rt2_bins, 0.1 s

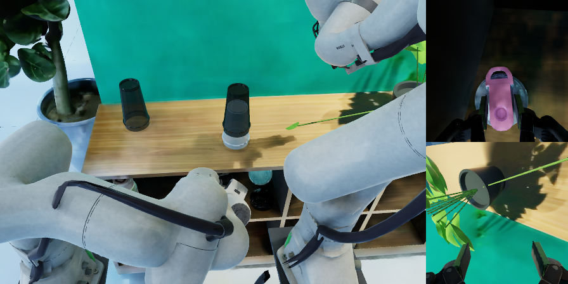R 421 -512 579, 25 -62 -74, 9 78 -62, 87. L 373 -83 56, 72 15 -67, 19 -98 -2, 41. Camera -427 -18 1092, 73 -6 -68, -8 -100 0

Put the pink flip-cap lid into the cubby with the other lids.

0 128 128 128 128 128 128 1 128 128 128 128 128 128 102
